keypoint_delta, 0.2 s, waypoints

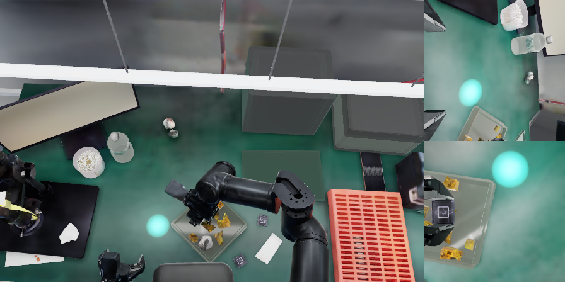R -25 1303 308, -5 100 4, 57 -1 82, 38. L -263 1280 184, 12 61 79, 99 0 -15, 107. Camera 1383, 1 91 42, 100 -2 0

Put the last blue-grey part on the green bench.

R524493453521499532477499469
